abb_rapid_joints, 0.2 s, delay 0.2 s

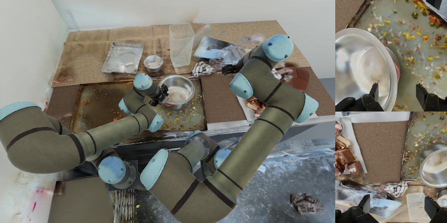R joints 44 -128 112 -96 -71 -41, 369 -335 713, 47 -1 -88, 1 100 -1, 88. L joints 41 -98 132 -147 -89 -93, 407 13 459, 26 -27 -93, -66 65 -37, 64. Camera -133 1 1321, 46 -1 -89, -6 -100 -2
T_ROB_R: MoveAbsJ [44.1,-127.7,111.7,-95.9,-71.1,-41.0], vmax, fine, tool0;
T_ROB_R: g_MoveTo 87.6;
T_ROB_L: MoveAbsJ [40.6,-97.6,131.8,-146.9,-88.5,-93.4], vmax, fine, tool0;
T_ROB_L: g_MoveTo 63.7;

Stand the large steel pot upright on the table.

T_ROB_L: MoveAbsJ [40.9,-95.3,132.1,-149.4,-88.6,-93.2], vmax, fine, tool0;
T_ROB_L: g_MoveTo 63.5;
